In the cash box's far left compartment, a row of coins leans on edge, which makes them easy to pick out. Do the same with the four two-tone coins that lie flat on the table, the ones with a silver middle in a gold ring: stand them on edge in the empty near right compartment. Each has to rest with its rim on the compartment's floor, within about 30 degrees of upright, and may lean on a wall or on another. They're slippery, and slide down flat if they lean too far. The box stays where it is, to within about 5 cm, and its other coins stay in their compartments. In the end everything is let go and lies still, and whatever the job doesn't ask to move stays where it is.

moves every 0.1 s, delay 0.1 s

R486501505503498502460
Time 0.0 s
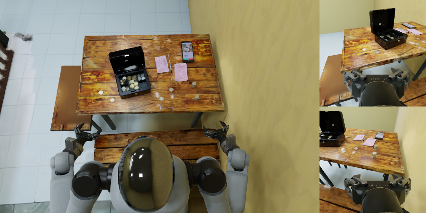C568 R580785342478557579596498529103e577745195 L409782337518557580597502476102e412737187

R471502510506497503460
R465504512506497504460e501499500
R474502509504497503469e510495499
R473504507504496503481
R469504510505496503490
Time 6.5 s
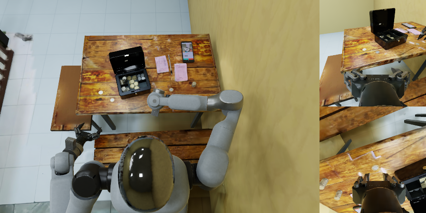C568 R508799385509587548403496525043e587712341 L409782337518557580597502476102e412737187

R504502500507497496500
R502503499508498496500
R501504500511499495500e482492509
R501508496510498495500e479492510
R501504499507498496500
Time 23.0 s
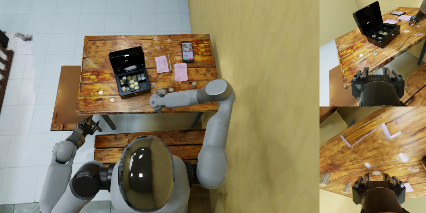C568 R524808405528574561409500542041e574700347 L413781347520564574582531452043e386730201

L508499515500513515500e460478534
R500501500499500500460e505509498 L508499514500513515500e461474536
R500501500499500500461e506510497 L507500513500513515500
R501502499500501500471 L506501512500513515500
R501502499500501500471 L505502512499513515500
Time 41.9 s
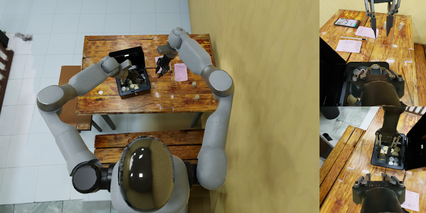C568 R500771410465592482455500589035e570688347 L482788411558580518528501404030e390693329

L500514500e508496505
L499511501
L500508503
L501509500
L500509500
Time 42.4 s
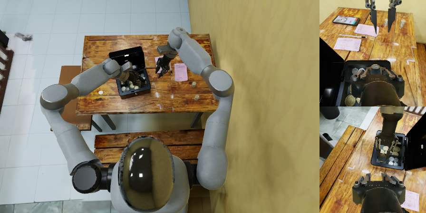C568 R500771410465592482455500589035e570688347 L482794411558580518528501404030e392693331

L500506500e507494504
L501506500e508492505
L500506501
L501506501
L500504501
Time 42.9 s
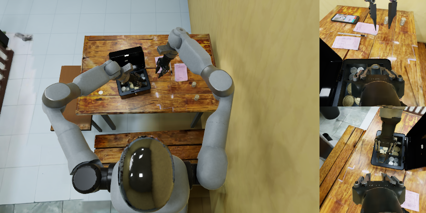C568 R500771410465592482455500589035e570688347 L482796411558580518528501404030e394692332

L500503500
hold
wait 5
L500500500499500500514
L500500500499500500506
hold
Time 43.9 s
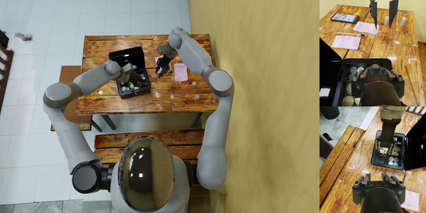C568 R500771410465592482455500589035e570688347 L483797411558580517528500404036e395692332

hold
hold
hold
L499497499
L498493499
L496484499
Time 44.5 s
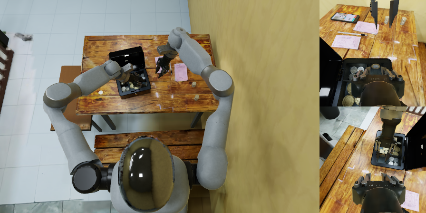C568 R500771410465592482455500589035e570688347 L482796411557580517528500404036e395691332

L494478499
L491478498503505506500
L490481497506510512500
L488482496507512513506
L484484494506512513506
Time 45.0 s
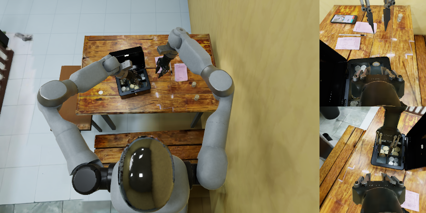C568 R500771410465592482455500589035e570688347 L477787410548586516517509402036e394682330

L477488493506512514505e505470496
L477488493506512514500e505471495
L472491492506512515500
L470493491506512514500
L469495490506512514500
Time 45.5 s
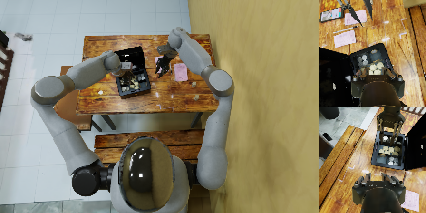C568 R500771410465592482455500589035e570688347 L462782406527595518492521402041e395669328

L467497490505512514500
L467499489505512513500
L466500490506511513500
L479500492503507508500
L480501492503507508500
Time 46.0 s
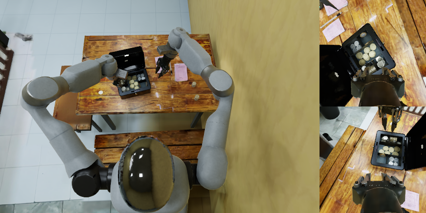C568 R500771410465592482455500589035e570688347 L446782402509597523470524408041e394660323

L471502494505510511500
L480502493503507508500
L480504493503507508500
L471505495505510511500e493496492
L479505493503507508500e494498494
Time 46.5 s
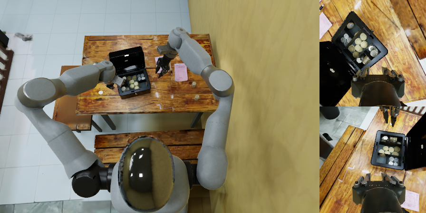C568 R500771410465592482455500589035e570688347 L432784400495595530451524416041e393657320

L481506493503507508500
L474506496506511512500
L469512492506511514500
L471514491505511514500
L475516493505512514500
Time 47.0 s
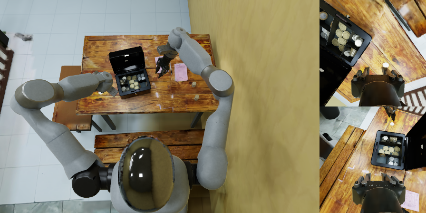C568 R500771410465592482455500589035e570688347 L416789398479588542432517429041e394655320

L477516495505512513500
L488512493502507507500
L491512495502506507500
L492512501504508509500
L491515496502507508500
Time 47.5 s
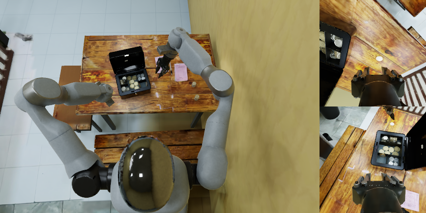C568 R500771410465592482455500589035e570688347 L409795397471581551420508440041e397657323

L495509497501504504500e502507505
L498507499502504504500
L498508500502504504500
L499509498501504504500
L499507500501503504500
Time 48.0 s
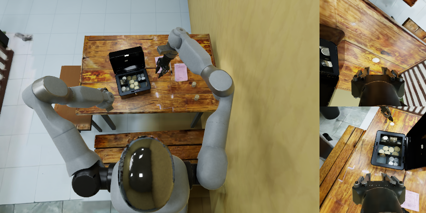C568 R500771410465592482455500589035e570688347 L407799397468577555416504445041e401660327

L500507500501503503500
L499506501501503503500
L498505501501503503500
L500504502501503502500e497508502
L500502501e495506500
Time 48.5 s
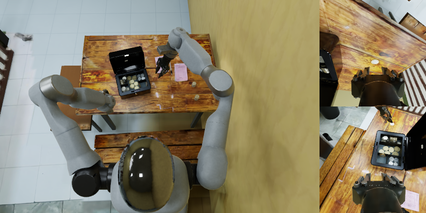C568 R500771410465592482455500589035e570688347 L406802397467575558413500450041e403662330

hold
hold
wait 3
L499508503
L496516507
L496517505
